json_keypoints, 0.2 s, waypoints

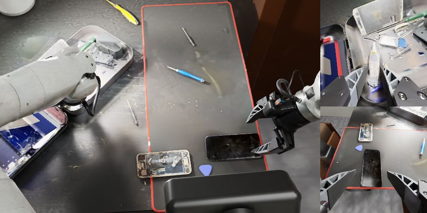R 370 -193 68, 0 57 -82, 100 1 0, 79. L 533 285 26, 35 22 -91, 51 -86 -1, 27. Camera -38 73 910, 52 -3 -86, -6 -100 0
{"right": {"points": [370.2, -261.9, 166.4, 320.4, -193.7, 67.8, 419.5, -193.1, 67.9]}, "left": {"points": [491.1, 259.1, 135.5, 545.2, 264.8, 26.0, 521.3, 305.1, 26.3]}}

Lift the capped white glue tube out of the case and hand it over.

{"right": {"points": [370.3, -261.9, 166.4, 320.2, -193.7, 67.8, 419.7, -193.1, 67.9]}, "left": {"points": [494.3, 258.9, 170.5, 547.6, 268.1, 61.7, 528.5, 300.3, 61.5]}}
